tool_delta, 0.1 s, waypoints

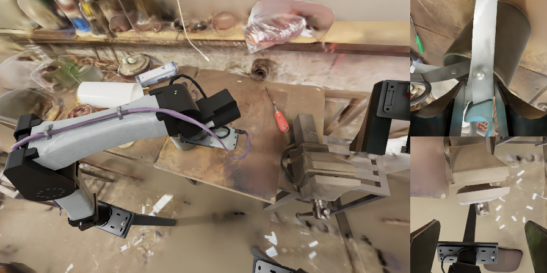R 270 289 117, 12 88 46, 96 1 -26, 87. L -106 441 278, -4 89 46, -26 43 -86, 30. Camera 590, -12 86 49, 99 14 0

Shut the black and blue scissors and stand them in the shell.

R500500500 L450464462515496514470
